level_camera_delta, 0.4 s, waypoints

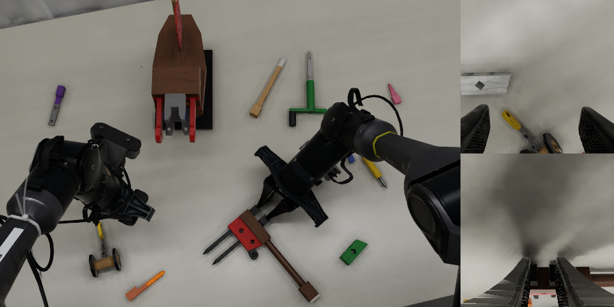R 68 888 209, -50 77 -39, 62 0 -79, 19. L -186 814 203, 6 100 3, 90 -4 -44, 70. Camera 904, 0 94 33, 100 0 0

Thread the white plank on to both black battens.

R500500500500500500499 L450535518496495506499
